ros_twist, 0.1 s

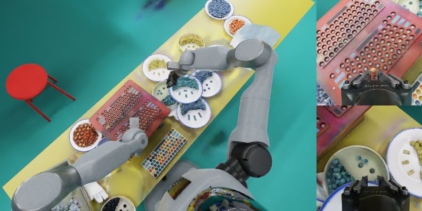R 513 -383 46, 22 25 -94, 76 -65 0, 24. L 402 -44 117, 30 -17 -94, -64 -77 -7, 14. Camera 154 26 1148, 25 -24 -94, -68 -73 0

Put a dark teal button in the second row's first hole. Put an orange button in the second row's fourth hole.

right_twist: {linear: {x: 0.000, y: 0.000, z: 0.000}, angular: {x: 0.00, y: 0.00, z: 0.00}}
right_gripper: {position: 0.025}
left_twist: {linear: {x: -0.002, y: -0.001, z: -0.008}, angular: {x: 0.00, y: 0.00, z: 0.00}}
left_gripper: {position: 0.000}
